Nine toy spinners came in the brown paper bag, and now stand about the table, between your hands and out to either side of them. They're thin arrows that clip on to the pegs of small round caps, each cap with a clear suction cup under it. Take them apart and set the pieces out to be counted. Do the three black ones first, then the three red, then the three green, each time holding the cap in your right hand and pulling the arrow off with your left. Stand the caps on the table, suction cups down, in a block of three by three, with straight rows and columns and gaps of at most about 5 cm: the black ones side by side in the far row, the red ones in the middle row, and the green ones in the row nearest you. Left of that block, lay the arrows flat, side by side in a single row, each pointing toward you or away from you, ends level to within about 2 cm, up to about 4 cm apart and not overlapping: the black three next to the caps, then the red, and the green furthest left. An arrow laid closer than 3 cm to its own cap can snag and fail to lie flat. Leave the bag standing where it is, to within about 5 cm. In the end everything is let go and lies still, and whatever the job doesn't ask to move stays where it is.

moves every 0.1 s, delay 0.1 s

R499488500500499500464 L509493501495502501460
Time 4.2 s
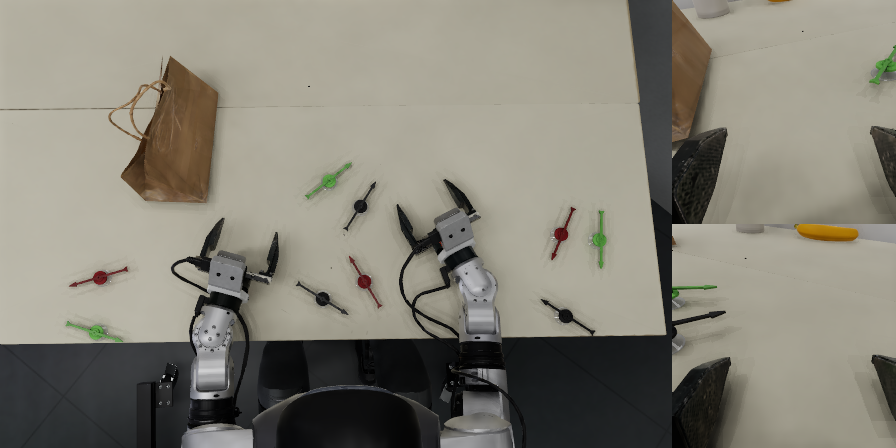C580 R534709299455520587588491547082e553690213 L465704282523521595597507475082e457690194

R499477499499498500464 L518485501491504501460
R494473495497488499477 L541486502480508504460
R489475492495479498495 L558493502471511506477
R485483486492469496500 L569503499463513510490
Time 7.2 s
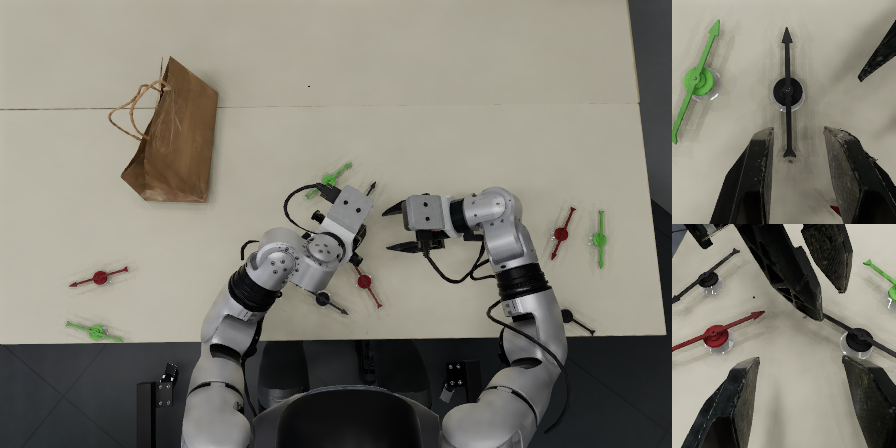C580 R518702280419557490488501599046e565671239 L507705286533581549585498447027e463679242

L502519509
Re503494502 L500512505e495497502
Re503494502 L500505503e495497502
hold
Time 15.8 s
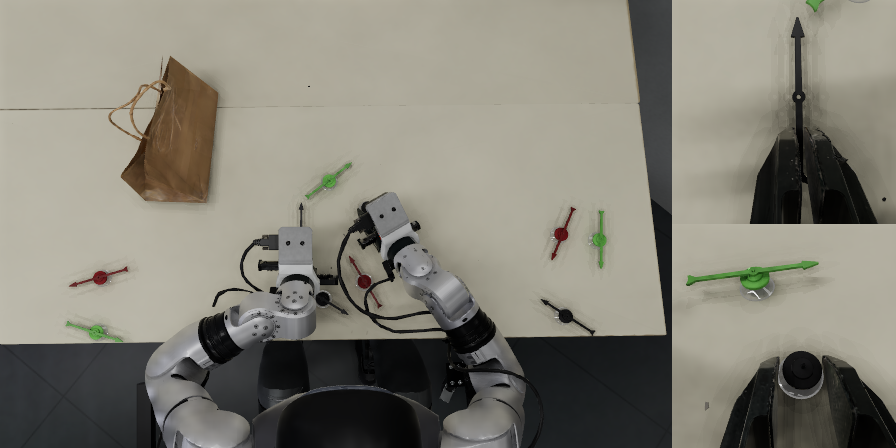C580 R511712293457558569585500553023e556685226 L485711276499577564600500501005e445682229

R500500500500500500514 L500500500500500500506
R501499502
hold
hold
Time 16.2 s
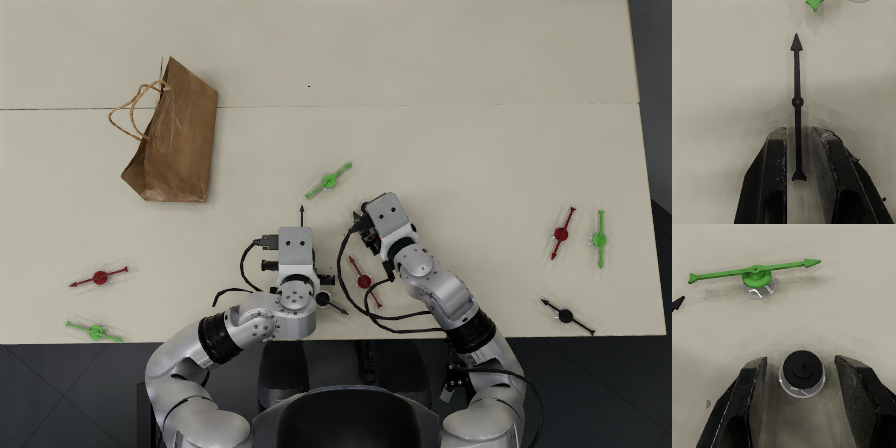C580 R511712293457558569585500553037e556685226 L485711276499577564600500501012e445682229

hold
R502490498499499499500 L500490497
R504481495 L500479494500502500500
R504477492500490500500 L501477491499511499500
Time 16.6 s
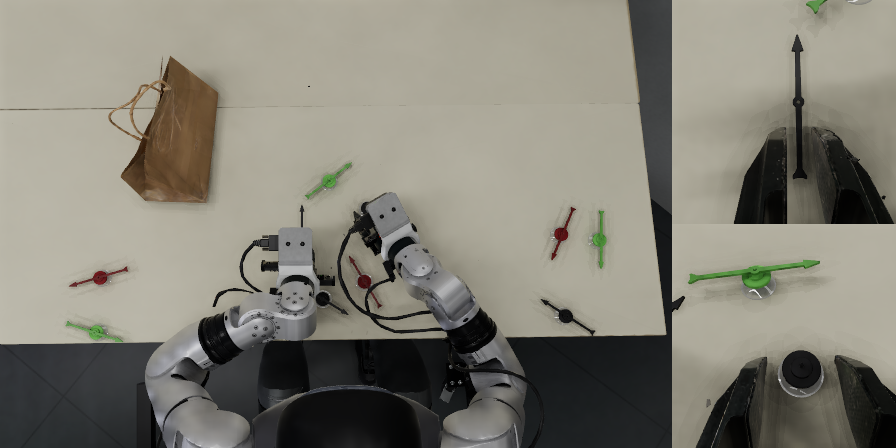C580 R512710293457559568584500554037e558684227 L485709275499576565600501500012e444680229

R504479490501481501500 L501481491499520499500
R506486488500470501500 L502489489499531500500
R502488487500463502500 L506493487498539499500
R503492486500460502500 L506495486498543500500
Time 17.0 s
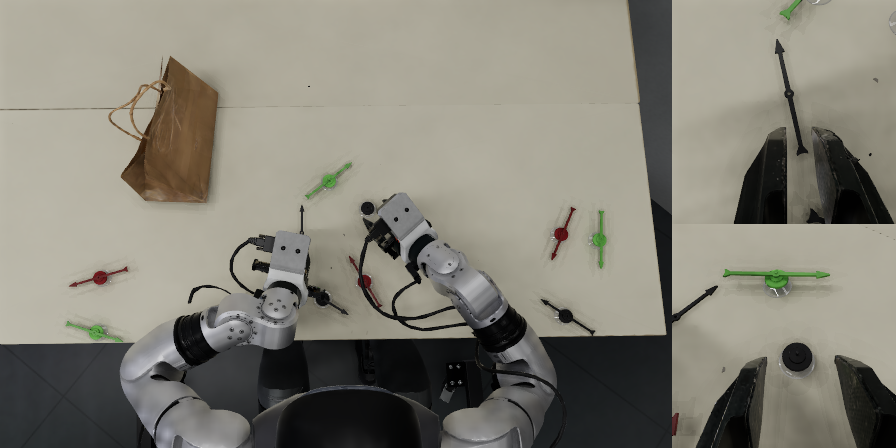C580 R514704288438559552564500577037e566677229 L485704272519577561595501469012e437674229

R505494486500459501500 L506496486498544499500
R507495486500459501500 L505496487499544500500
R509495487500460500500 L502496489500543501500
R511497489500466500500 L501495490501543502500
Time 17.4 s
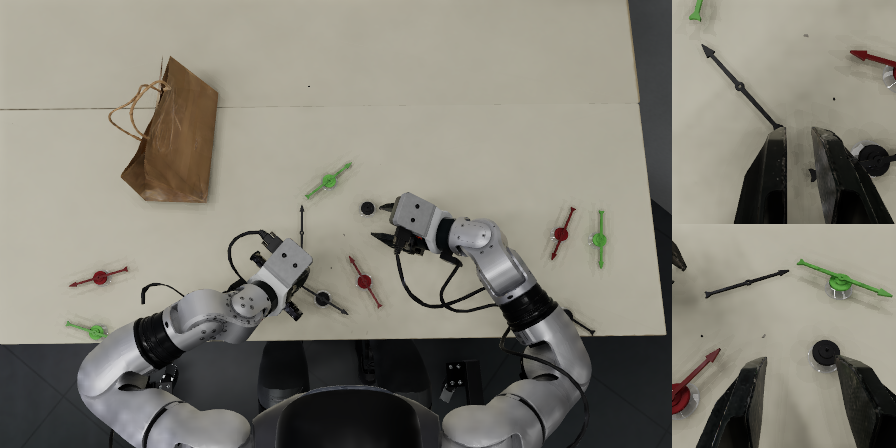C580 R515702283419557515520501598037e570669234 L488704266549579538565496424012e430664228

R511499490500471500500 L499496491501542502500
R508500493500480500500 L499497490501543502500
R507500496501486500500 L499499489501543502500
R505499500501494500500 L498499489501543502500
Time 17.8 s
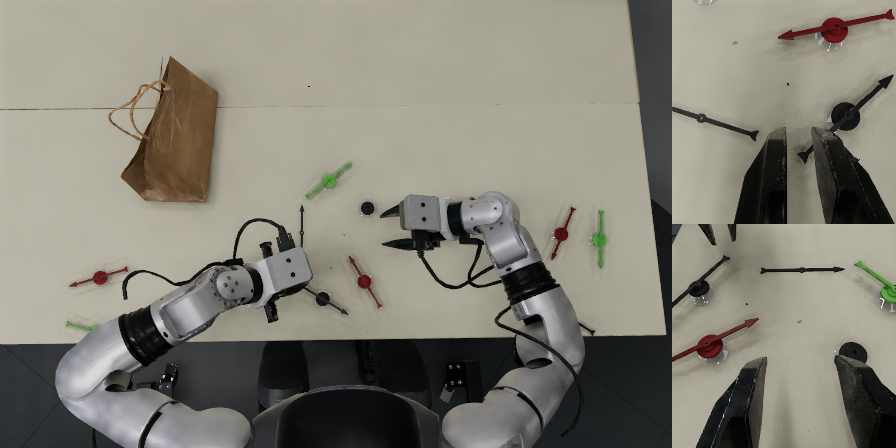C580 R517702280419557491491501600037e568667239 L489702261561579509519496402012e428658230

R503498502 L498500488501542502500
R502497503 L497500491501536502500
R502497503 L497500492501532502500
R502497503 L497500496501522501500
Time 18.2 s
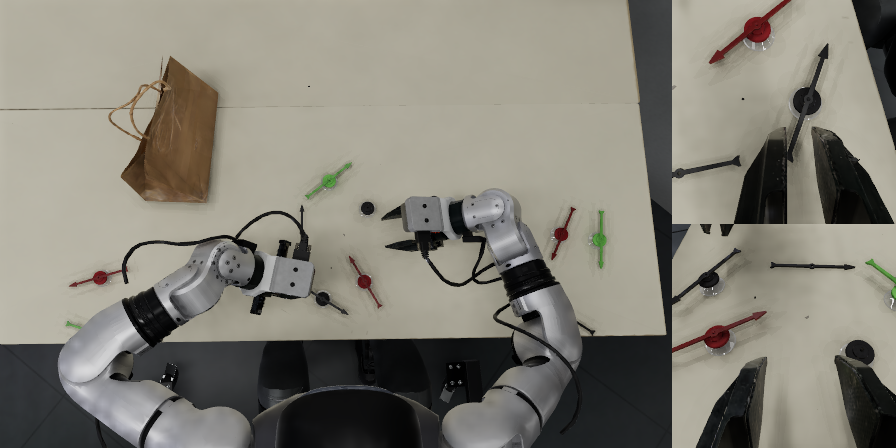C580 R517702279419557490488501599037e567667239 L489702257558579480473496404012e430656234

R501497503 L497500499501516501500
R501497503e502493503 L498499502501507500500
R501497503e502493503 L499497504502503500500
L499497504
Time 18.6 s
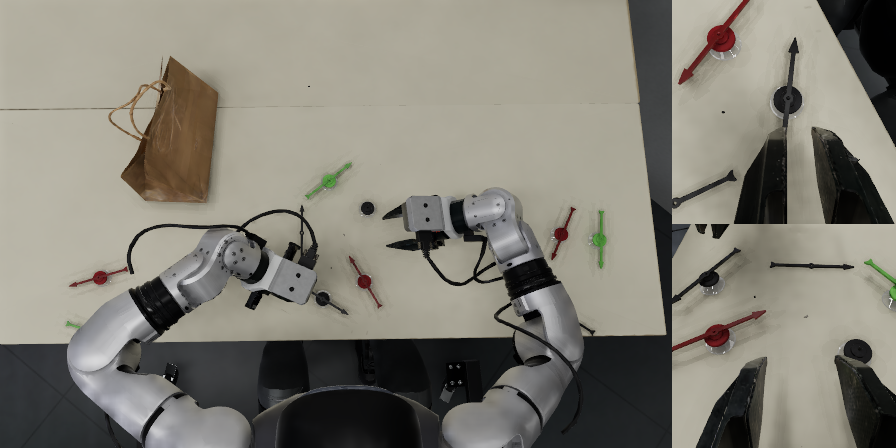C580 R518701280419558490488500599037e567667240 L488703255554579472459496409012e431657236

L500497504
L500496505
L500496505
L499497505
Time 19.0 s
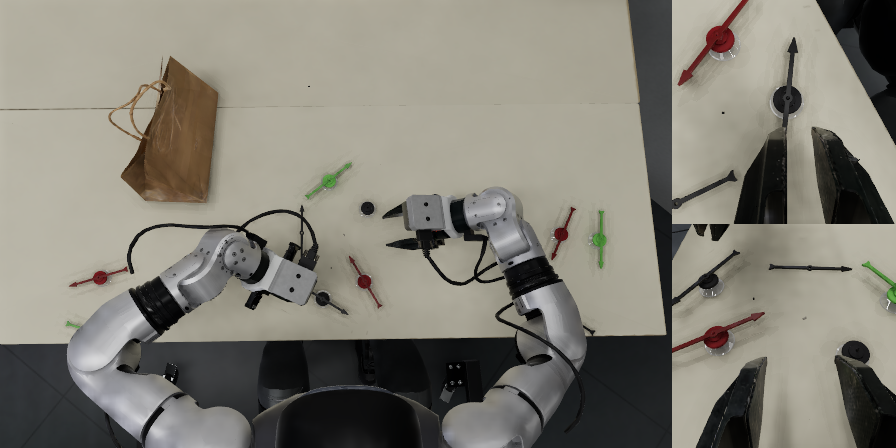C580 R518701280418557490488501599037e568666240 L488702255554580473459497409012e431657236

L499498503
L500498502
hold
hold
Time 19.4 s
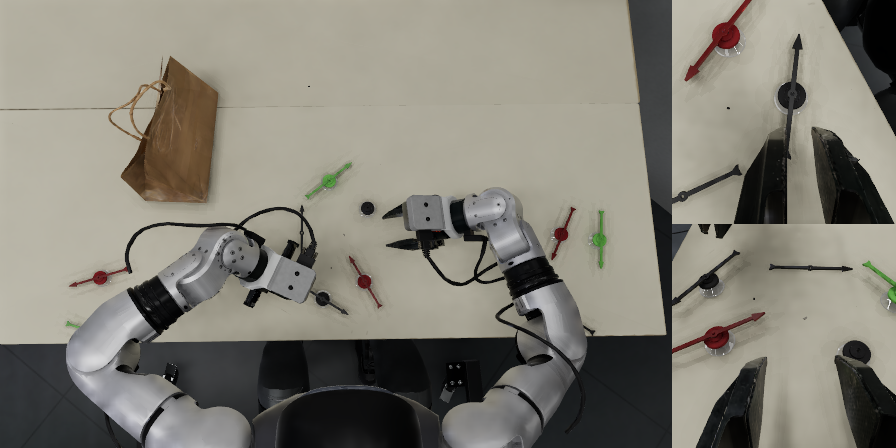C580 R518702280418557490488501599037e568666240 L488702256554580474460497409012e431656236

hold
hold
L503511499499500499519
L506522498499499500519
L506527498499500500511
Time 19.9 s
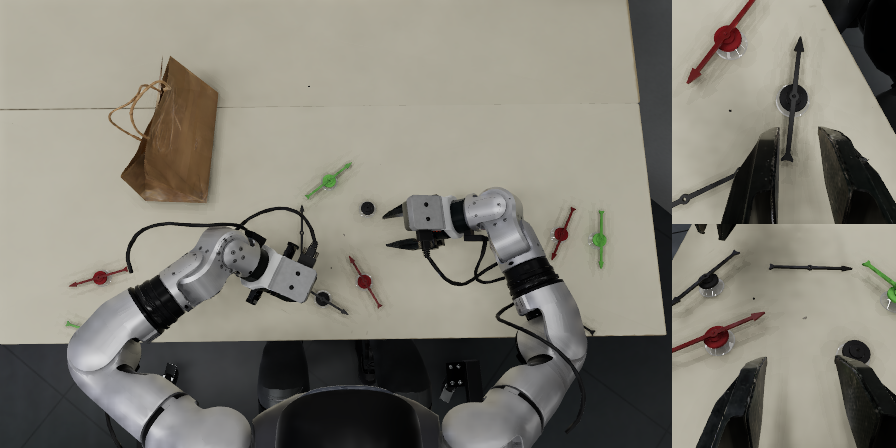C580 R518702280419557490488501599037e568666240 L490704256555579474460498408030e432658236

L504524497
L502515498
L500509498
L499505498
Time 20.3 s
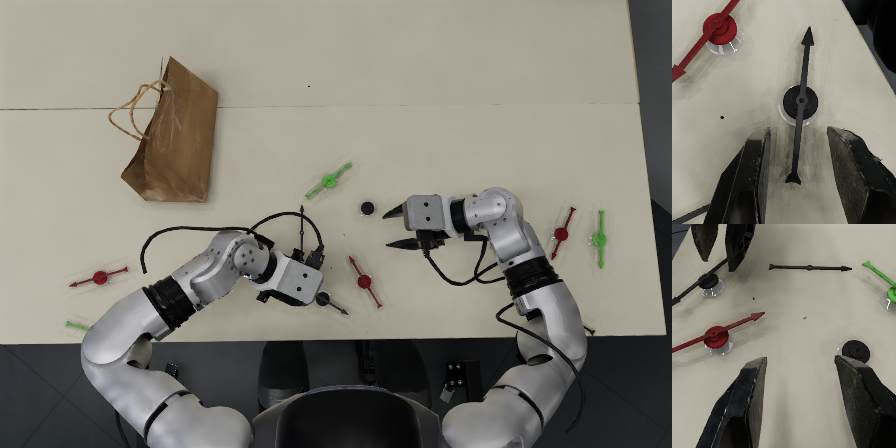C580 R518702280419557490488501599037e568666240 L491709256555579474460497408031e433661237

L500504497
L500503497
L500503497
L500502497
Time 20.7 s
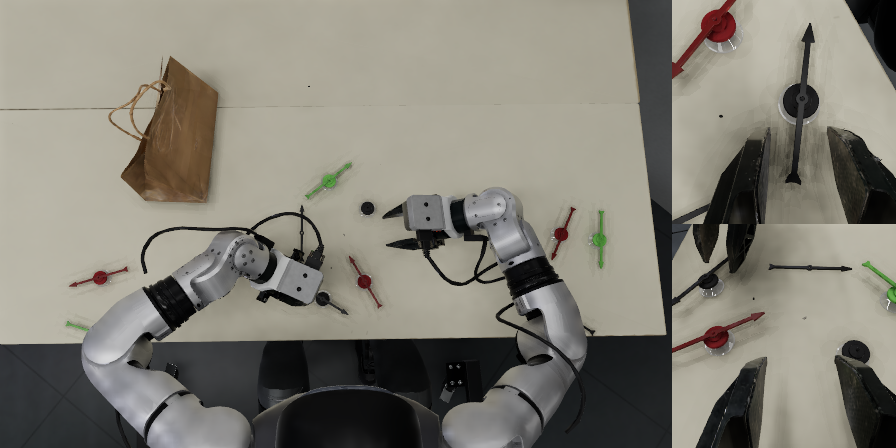C580 R518702280419557490488501599037e568666240 L491710256555579473460497408031e433661237

L500501498
hold
hold
hold
L500500500500500500469
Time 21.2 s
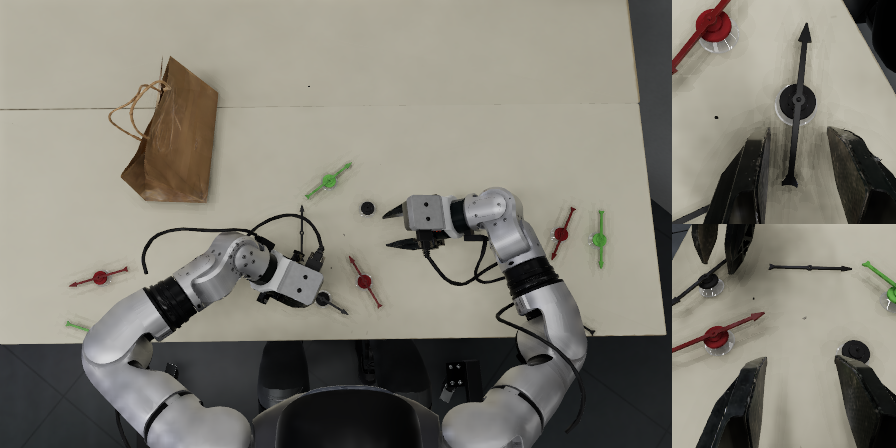C580 R518702280419557490488501599037e568666240 L491710255555579473460497409031e433661237

L500500500500500500469
L500500500500499500483
hold
hold
